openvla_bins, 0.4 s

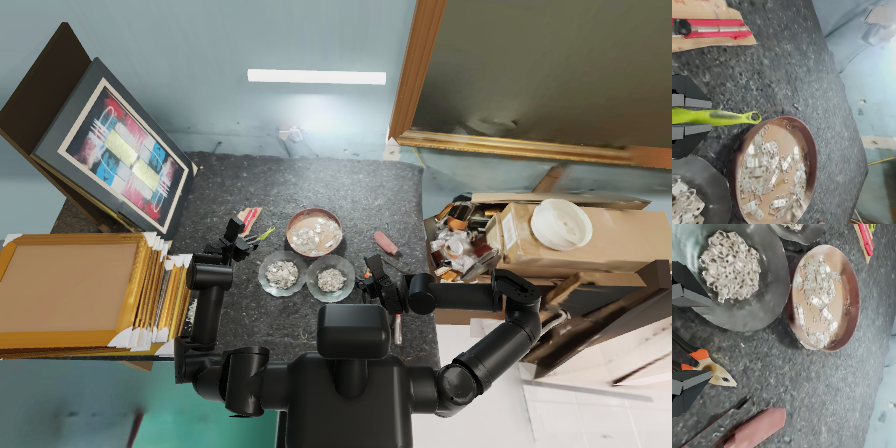R 105 182 1297, -29 -18 94, 90 -39 21, 57. L -294 61 1345, 47 -21 86, 77 57 -28, 15. Camera 1300, 2 -52 -86

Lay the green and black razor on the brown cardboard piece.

143 130 146 131 168 202 136 53 110 178 135 109 81 0
